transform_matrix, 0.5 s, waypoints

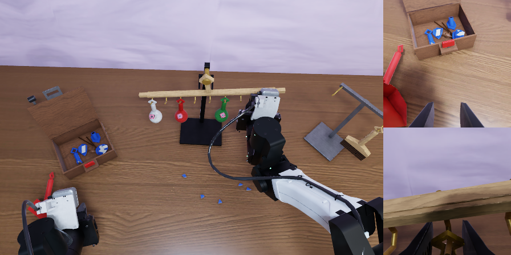R 497 -121 225, 99 -8 -13, -8 -100 0, 24. L 202 311 188, 76 19 -62, 23 -97 -1, 25. Camera 66 59 849, 47 -1 -88, 1 -100 2
right matrix: 0.127 -0.076 0.989 0.497 -0.007 -0.997 -0.076 -0.121 0.992 0.002 -0.128 0.225; gripper: 0.024
left matrix: 0.604 0.234 0.762 0.202 0.140 -0.972 0.187 0.311 0.785 -0.007 -0.620 0.188; gripper: 0.025

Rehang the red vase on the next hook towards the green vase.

right matrix: 0.127 -0.077 0.989 0.497 -0.008 -0.997 -0.076 -0.120 0.992 0.002 -0.127 0.225; gripper: 0.038
left matrix: 0.542 0.175 0.822 0.245 0.101 -0.985 0.143 0.273 0.834 0.006 -0.551 0.217; gripper: 0.038
